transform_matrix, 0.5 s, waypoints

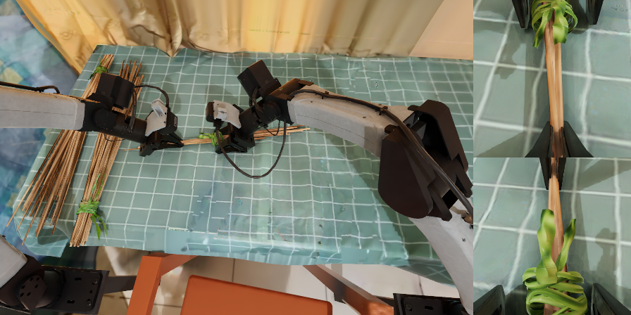R 367 87 14, -16 75 -65, 98 18 -4, 61. L 356 197 13, 10 -75 -66, -99 -15 2, 7. Camera 54 3 557, 44 6 -90, 7 -100 -3
right matrix: -0.088 0.983 -0.159 0.367 0.642 0.178 0.746 0.087 0.761 -0.036 -0.647 0.014; gripper: 0.061
left matrix: 0.112 -0.988 0.104 0.356 -0.649 -0.152 -0.745 0.197 0.752 0.016 -0.659 0.013; gripper: 0.007

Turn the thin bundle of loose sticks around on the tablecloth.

right matrix: -0.094 0.986 -0.139 0.372 0.641 0.166 0.749 0.092 0.762 -0.019 -0.648 0.014; gripper: 0.034
left gripper: 0.000
